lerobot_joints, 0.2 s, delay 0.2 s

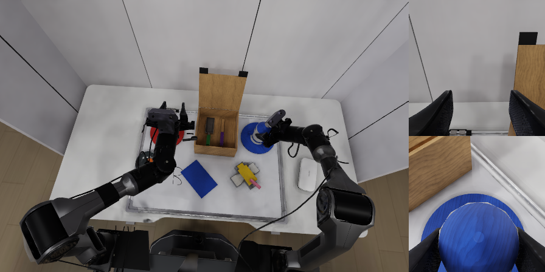R joints -4 112 -74 51 43 -91, 454 -232 90, 41 51 -76, 78 -63 1, 60. L joints -45 94 -62 -80 -46 63, 421 100 272, 98 1 -21, 1 -100 0, 51. Camera 63 -20 876, 40 2 -92, 9 -100 1
{"right_j1.pos": -3.7, "right_j2.pos": 112.4, "right_j3.pos": -73.8, "right_j4.pos": 50.7, "right_j5.pos": 42.9, "right_j6.pos": -91.2, "right_grip.pos": 60, "left_j1.pos": -44.7, "left_j2.pos": 94.0, "left_j3.pos": -62.4, "left_j4.pos": -79.7, "left_j5.pos": -46.4, "left_j6.pos": 63.2, "left_grip.pos": 51}

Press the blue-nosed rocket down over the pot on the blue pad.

{"right_j1.pos": -3.5, "right_j2.pos": 112.9, "right_j3.pos": -74.0, "right_j4.pos": 50.5, "right_j5.pos": 43.6, "right_j6.pos": -91.1, "right_grip.pos": 49, "left_j1.pos": -42.1, "left_j2.pos": 114.6, "left_j3.pos": -95.9, "left_j4.pos": -88.6, "left_j5.pos": -42.1, "left_j6.pos": 78.7, "left_grip.pos": 50}
